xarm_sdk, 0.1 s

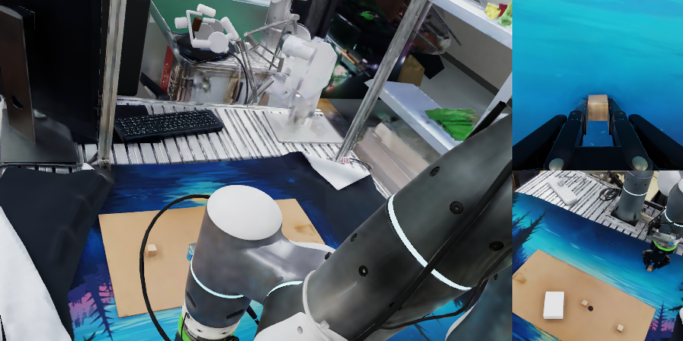R 273 240 16, -5 -1 -100, 23 -97 0, 19. Camera -45 476 812, 68 -45 -58, -34 -89 29
arm.set_servo_cartesian([273.1, 240.1, 15.7, -179.9, 3.1, 13.3])
arm.set_gripper_position(173)

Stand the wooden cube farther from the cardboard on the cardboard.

arm.set_servo_cartesian([273.0, 239.8, 20.9, -180.0, 3.2, 13.2])
arm.set_gripper_position(0)
